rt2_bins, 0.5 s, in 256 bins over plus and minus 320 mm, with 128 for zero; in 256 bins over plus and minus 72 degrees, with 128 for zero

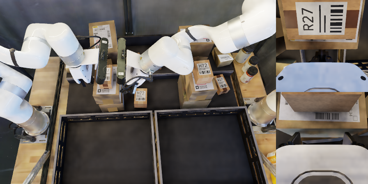R 100 109 209, 1 57 -82, 100 -3 0, 82. L 102 244 225, -1 -11 -99, -100 3 1, 0. Camera -321 50 988, 43 0 -90, -4 -100 -2

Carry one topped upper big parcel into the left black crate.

0 102 136 129 128 127 129 21 102 137 129 128 128 128 255
